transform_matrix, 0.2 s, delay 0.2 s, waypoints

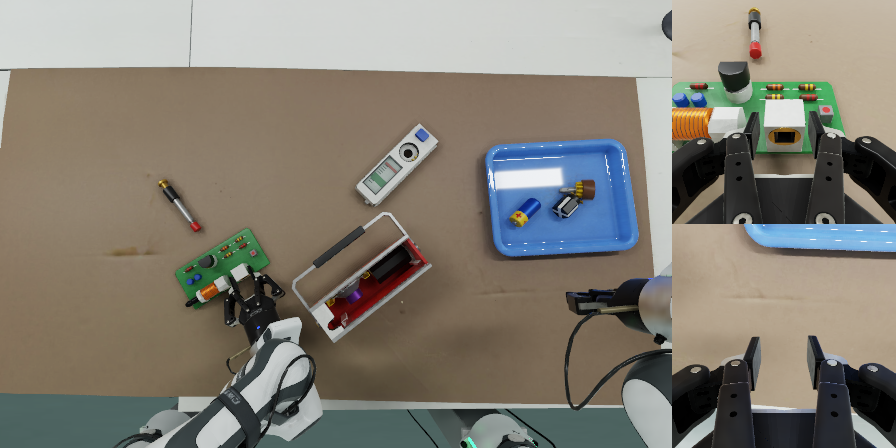R 387 -439 221, 0 1 -100, 10 -100 -1, 38. L 412 206 39, 76 47 -44, 53 -85 0, 45. Camera 440 -9 867, 11 1 -99, 1 -100 0
right matrix: 0.995 0.098 -0.001 0.387 0.098 -0.995 0.005 -0.439 -0.001 -0.005 -1.000 0.221; gripper: 0.038
left matrix: 0.373 0.530 0.761 0.412 0.236 -0.848 0.475 0.206 0.897 0.003 -0.441 0.039; gripper: 0.045

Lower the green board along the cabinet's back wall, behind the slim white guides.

right matrix: 0.995 0.103 -0.001 0.387 0.103 -0.995 0.002 -0.439 0.000 -0.002 -1.000 0.221; gripper: 0.039
left matrix: 0.388 0.541 0.746 0.415 0.252 -0.841 0.479 0.207 0.886 0.002 -0.463 0.033
